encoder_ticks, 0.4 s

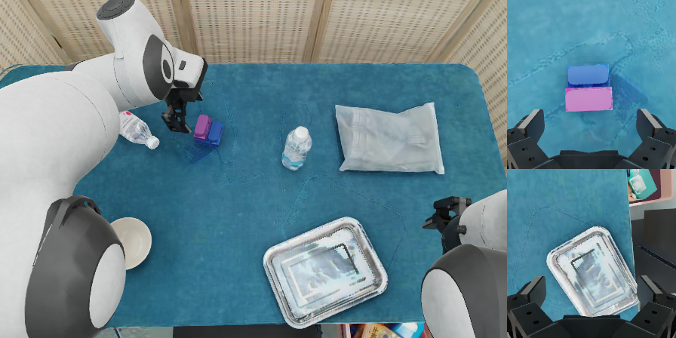R joints 0 -41 0 -153 1 113 46, 331 -250 300, 0 1 -100, -100 3 0, 85. L joints -1 31 1 -102 -19 129 67, 650 210 110, -3 -25 -97, -99 16 -1, 85. Camera 227 30 877, 36 2 -93, 9 -100 1
2043,1587,2044,302,2055,3328,2573,85,2041,2399,2059,887,1828,3519,2816,85

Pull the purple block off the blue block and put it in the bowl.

2043,1587,2044,302,2055,3328,2573,85,2051,2415,2051,907,1817,3501,2829,85
